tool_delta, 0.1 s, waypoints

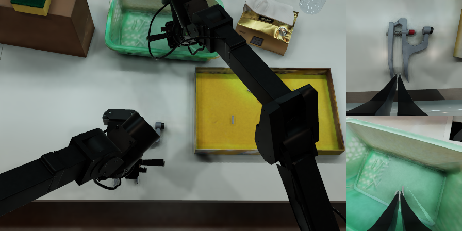R 18 813 553, -24 85 47, 96 12 27, 3. L -86 808 230, 4 97 26, 100 -3 -6, 0. Camera 850, 2 92 39, 100 -2 0

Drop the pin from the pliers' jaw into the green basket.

R505500496500500499497 L502498501501502499500
